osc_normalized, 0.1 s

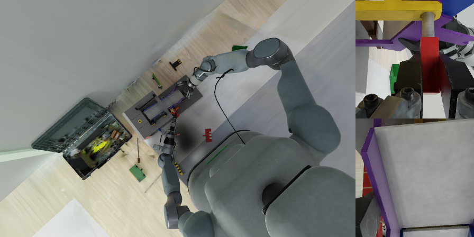R 451 -76 94, 6 75 -66, -100 8 -1, 80. L 371 12 118, 57 -82 0, 0 0 100, 12. Camera 294 68 1283, 4 -4 -100, -68 -74 0

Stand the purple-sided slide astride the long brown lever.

[0.000, 0.000, 0.000, 0.000, 0.000, 0.000, 0.22, 0.010, -0.001, 0.000, 0.000, 0.000, 0.000, 1.00]
